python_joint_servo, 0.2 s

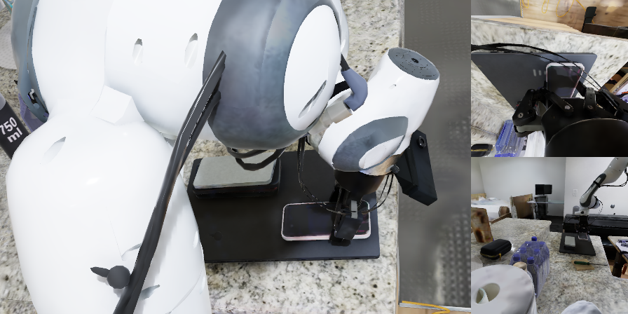R joints -34 14 9 -139 30 140 -137, 426 -140 35, 3 38 -93, -100 6 0, 75. Camera -144 -184 789, 69 21 -69, 6 -97 -24
arm.servo_j([-0.600, 0.240, 0.149, -2.421, 0.523, 2.450, -2.393])
arm.gripper.move(0.075)

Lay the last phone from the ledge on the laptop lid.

arm.servo_j([-0.598, 0.273, 0.147, -2.398, 0.512, 2.454, -2.388])
arm.gripper.move(0.035)
